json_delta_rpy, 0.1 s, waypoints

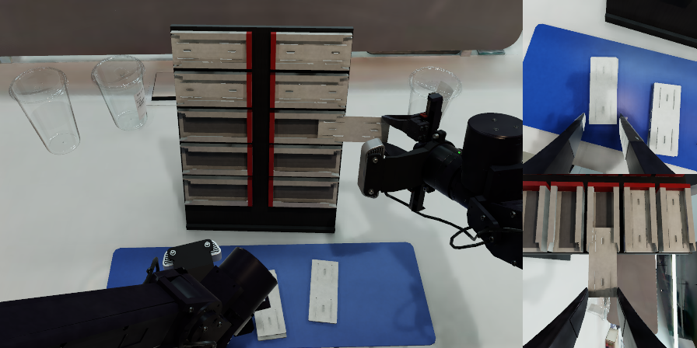R 522 -172 186, 84 46 -29, 33 -1 94, 38. L 323 93 20, 47 13 -87, 26 -97 -1, 52. Camera 8 10 708, 64 0 -77, -1 -100 -1

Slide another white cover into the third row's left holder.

{"right": {"position": {"x": 2.6, "y": 15.8, "z": -0.1}, "rotation": {"roll": 0.6, "pitch": -0.2, "yaw": -1.2}, "grip": 0.30}, "left": {"position": {"x": -0.1, "y": -0.5, "z": -0.2}, "rotation": {"roll": -0.1, "pitch": 0.0, "yaw": 0.0}, "grip": 0.31}}
